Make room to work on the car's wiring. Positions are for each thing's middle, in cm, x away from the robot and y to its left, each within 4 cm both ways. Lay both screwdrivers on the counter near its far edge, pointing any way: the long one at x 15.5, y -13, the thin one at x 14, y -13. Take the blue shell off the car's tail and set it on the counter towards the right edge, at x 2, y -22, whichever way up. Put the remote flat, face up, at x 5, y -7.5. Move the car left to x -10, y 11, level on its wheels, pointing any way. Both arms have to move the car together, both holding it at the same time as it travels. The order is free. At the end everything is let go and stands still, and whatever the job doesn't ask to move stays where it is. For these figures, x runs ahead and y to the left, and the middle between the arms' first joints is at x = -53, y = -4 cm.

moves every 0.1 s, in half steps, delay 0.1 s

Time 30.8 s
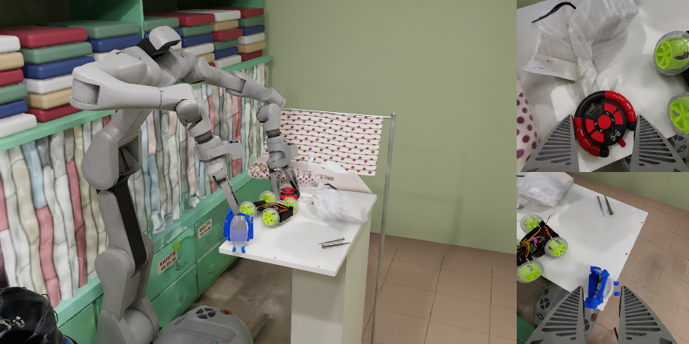C519 R485673640536593503509500400063e387577598 L532706743522595479431500428106e481597830

R492496503
R496496501
hold
hold
hold
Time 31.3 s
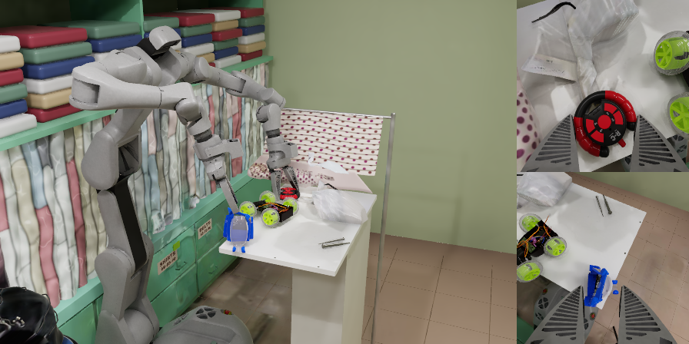C519 R484672641536593503509500400063e388577597 L532706743522595479431500428106e482596830

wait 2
R506518504500500500500 L500478500
R513538508 L500456500
R505544507 L507436495500506500500
R496538506e513498495 L508428493502510499500
R505526502e509502497 L511422490501512497500
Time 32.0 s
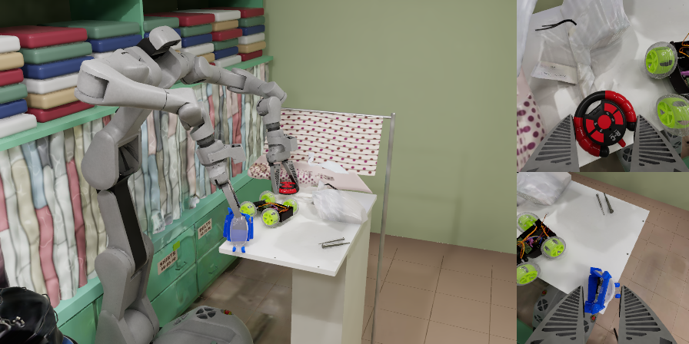C519 R487678642536593503509500400063e392573596 L531695742520595478429499430106e483593830

R501520502 L509450495499508498500e508466499
R502514499 L513462476499508498500e523480488
R508510497 L520456455501510497500
R508510497 L527442438499512496500
R506506500 L521460457497508497500
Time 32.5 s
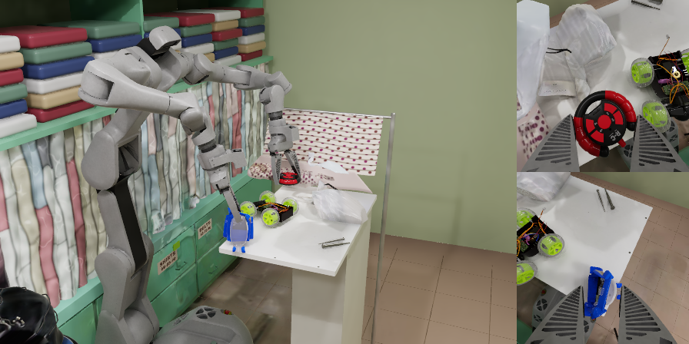C519 R487681642535593503509500400063e394573595 L533684735518596477423499436106e489589826

R506502498501500497495 L520476453499508496500e534484471
R506500498501500497495 L515486440500510500500e547486454
R504500499500500500491 L538466421496510495500
R506498498499500498491 L526476447499508496500
R504500499499500498491 L513484447499510498500
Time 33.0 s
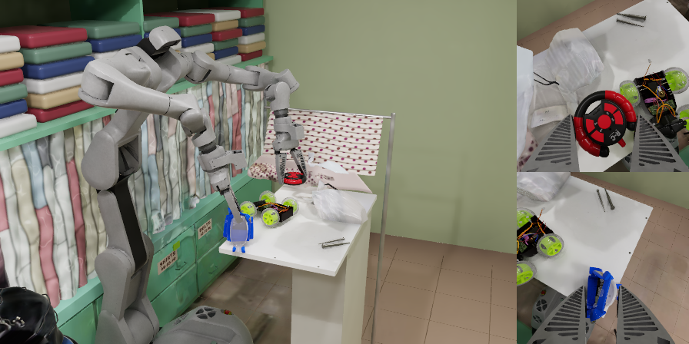C519 R488682642536593503509500400050e394574595 L537681722518595475419500442106e499588815

R502500499500500500491 L516488437500510500500e539480448
R502500499500500500491 L517486426498512501500e542472439
R501500502500500500491 L528472446496506495500
R501500502500500500491 L521480446499508496500
R500500500500500500491 L518488436500510500500
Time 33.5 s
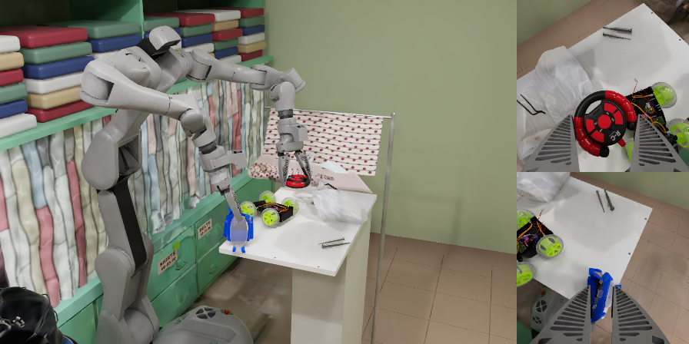C519 R488682642536593503509500400031e394574595 L540679708516595473415499448106e507585804

R500500500500500500493 L517486426500512500500e531470432
L510488450499508498500e520462455
R500500500500500500493 L523474445499508496500
R500500500500500500495 L526480436499510498500
L517486426500512500500
